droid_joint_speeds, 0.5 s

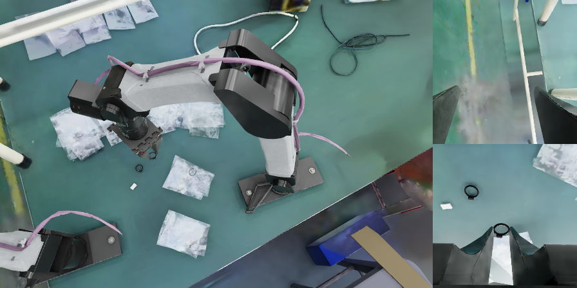R joints 57 107 77 -54 1 30, 168 30 63, 8 8 -99, 46 -89 -4, 18. L joints 60 94 106 -64 46 44, 276 534 320, 84 2 -55, 1 -100 -2, 87. Camera -113 -37 709, 36 -14 -92, -33 -94 1

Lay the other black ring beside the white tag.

[0.17, 0.48, 0.67, -0.21, 0.03, 0.17, 0.86, 0.00, 0.00, 0.00, 0.00, 0.00, 0.00, 0.00]
